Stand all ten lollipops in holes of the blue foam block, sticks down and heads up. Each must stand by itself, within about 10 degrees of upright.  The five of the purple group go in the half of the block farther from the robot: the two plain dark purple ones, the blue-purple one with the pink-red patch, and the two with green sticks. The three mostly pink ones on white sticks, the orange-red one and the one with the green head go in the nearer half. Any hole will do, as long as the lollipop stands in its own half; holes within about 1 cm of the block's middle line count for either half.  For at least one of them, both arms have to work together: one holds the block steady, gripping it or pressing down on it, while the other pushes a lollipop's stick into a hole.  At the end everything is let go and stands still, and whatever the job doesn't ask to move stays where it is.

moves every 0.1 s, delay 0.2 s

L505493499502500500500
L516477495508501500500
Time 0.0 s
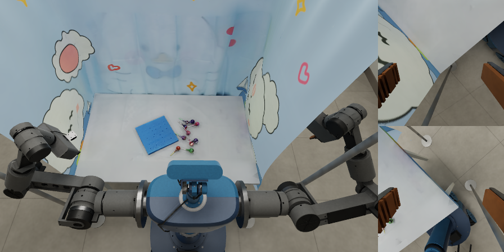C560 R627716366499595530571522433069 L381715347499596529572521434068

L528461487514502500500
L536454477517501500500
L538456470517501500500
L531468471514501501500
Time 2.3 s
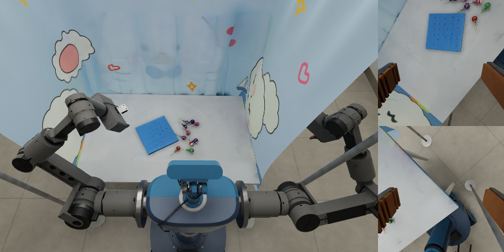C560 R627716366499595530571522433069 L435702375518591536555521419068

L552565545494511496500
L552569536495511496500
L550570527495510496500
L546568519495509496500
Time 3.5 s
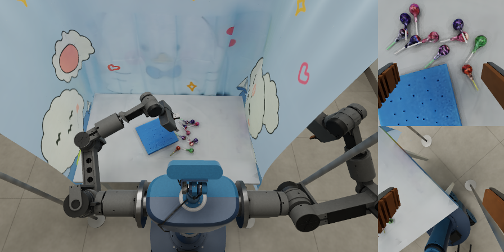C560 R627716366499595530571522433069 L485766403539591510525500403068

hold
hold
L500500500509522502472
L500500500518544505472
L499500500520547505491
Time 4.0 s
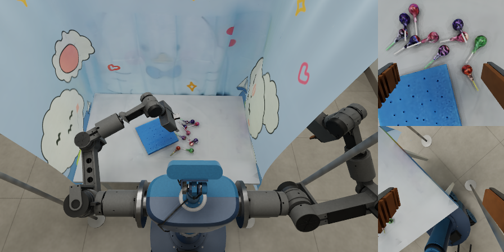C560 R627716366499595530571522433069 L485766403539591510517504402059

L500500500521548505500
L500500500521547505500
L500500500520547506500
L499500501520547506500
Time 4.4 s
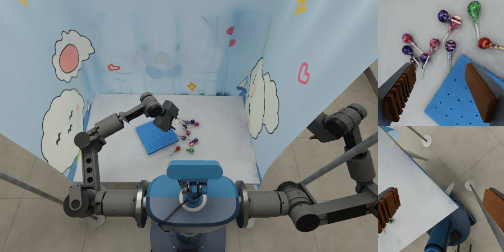C560 R627716366499595530571522433069 L485766403540591510447532422041

L500500500520548505500
L500500500521548505500
L500500500521547505500
L500501500511525503500
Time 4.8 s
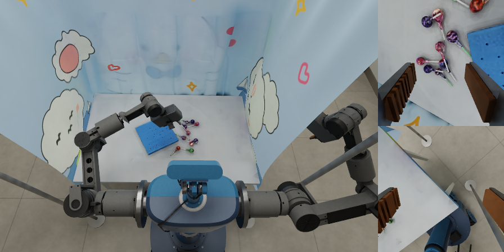C560 R627716366499595530571522433069 L485766403540591510409540492040

L500500500502504501500
hold
hold
hold
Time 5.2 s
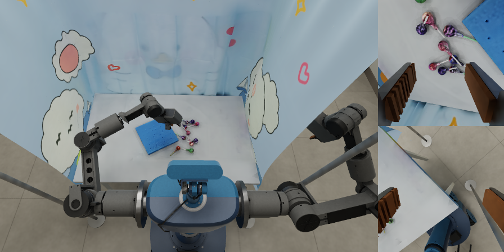C560 R627716366499595530571522433069 L485766403540591511410536527040

L501505500501501501500
L506518501503504504500
L514533502507508508500
L522542500510512510500
L529545495512515510500
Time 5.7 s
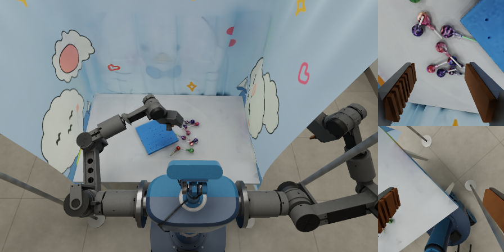C560 R627716366499595530571522433069 L486772404536593513410530531040

L535542491513516509500
L540536487513517507500
L539527484512516505500
L532518485509512503500
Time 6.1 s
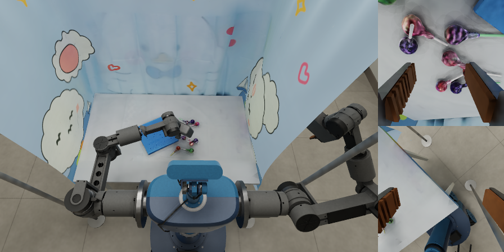C560 R627716366499595530571522433069 L499789402527594523417510555040

L522509490505507501500
L508503496502503500500
hold
hold
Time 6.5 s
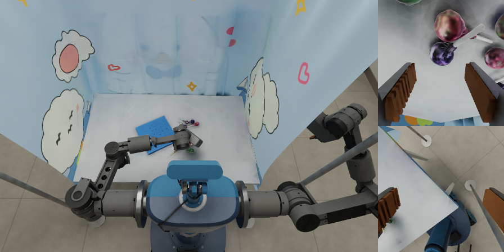C560 R627716366499595530571522433069 L511796397527592530426500567040

hold
hold
L500503501500494500500
L501506502500488500500
L502506501500487500500
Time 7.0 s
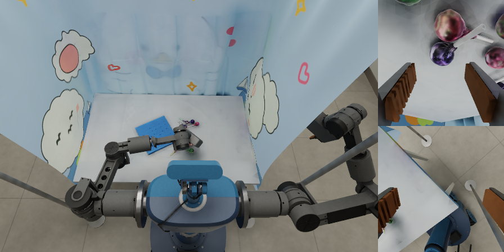C560 R627716366499595530571522433069 L511796397527591530425500566040

L502505501500487500500
L502506501500487500500
L502506501500487500500
L503509502500493500500
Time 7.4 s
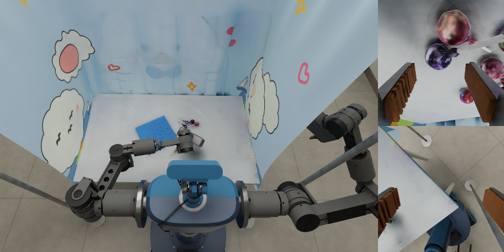C560 R627716366499595530571522433069 L511799398520591535413500549040

L504512503
L503509503
L502507502
L502508502
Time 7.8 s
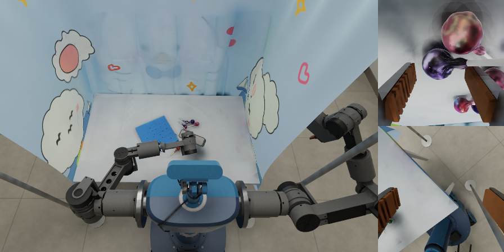C560 R627716366499595530571522433069 L512803399517591537409500541040

L501507502
L501506501
L501504501
L500502501
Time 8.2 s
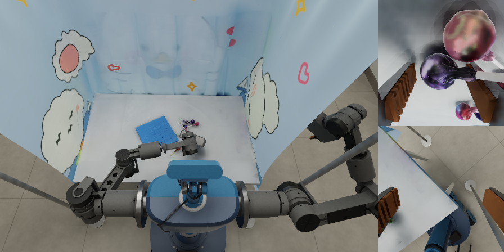C560 R627716366499595530571522433069 L513805400517591537409500541040

L500501500500500500470
L500500500500500500470
L500500500500500500484
L500500500500500500484
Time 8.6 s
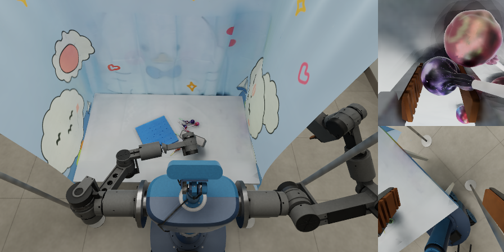C560 R627716366499595530571522433069 L513806400517591537409500541027

L500500500500500500484
L499491501
L498481501
L499466501
L500455500
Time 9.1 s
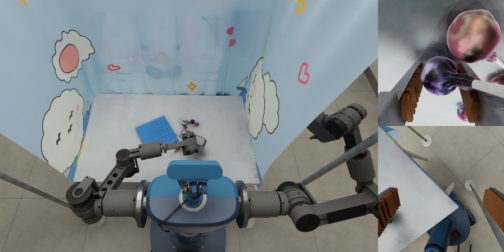C560 R627716366499595530571522433069 L513804400517592536409501542027

L500449500
L499449500
L500450501
L501451501
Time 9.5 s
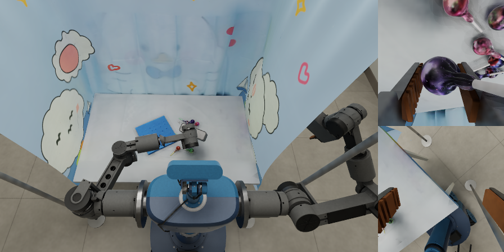C560 R627716366499595530571522433069 L513785400517592536409501542027

L501471500497478492490
L501494499492456483490
L500500499495475489490
L500500500500497498490
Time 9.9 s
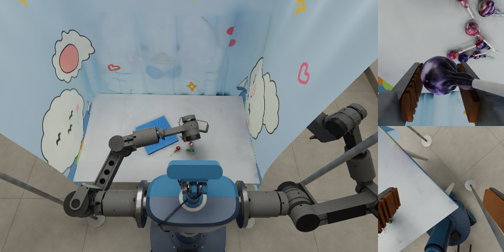C560 R627716366499595530571522433069 L513770401517591537402511517027

hold
hold
hold
hold
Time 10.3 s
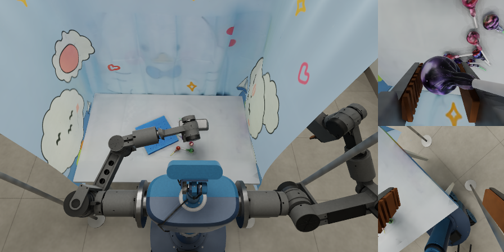C560 R627716366499595530571522433069 L513770400517591537401517504027

L497503500500499501490
L488512499499495504490
L477523498499491507490
L468532496500488509490
L461537493501486511490
L456537490502483512490
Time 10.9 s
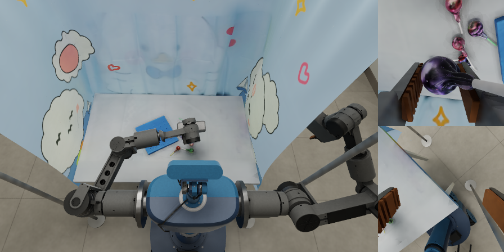C560 R627716366499595530571522433069 L506777400507592538401509495027

L453535487505481512490
L454531484507481511490
L456525481509480510490
L459519479511480508490
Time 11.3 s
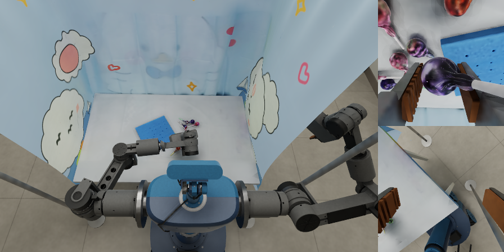C560 R627716366499595530571522433069 L487792395480589541405494468027

L464513477512482506490
L469508477512484505490
L474504477511485503490
L479501479509487502490
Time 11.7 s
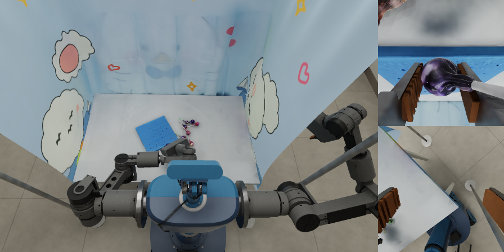C560 R627716366499595530571522433069 L470798387458578546420493441027

L485500484507490501490
L492500491505495501490
L497500497
hold
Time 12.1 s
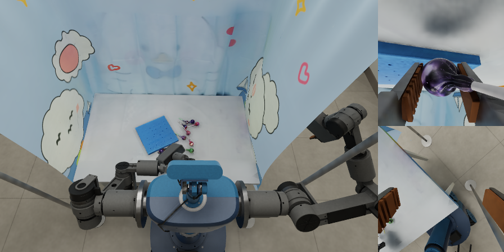C560 R627716366499595530571522433069 L462799379448571548431499427027

hold
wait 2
L500504500
L499507500
L499508500
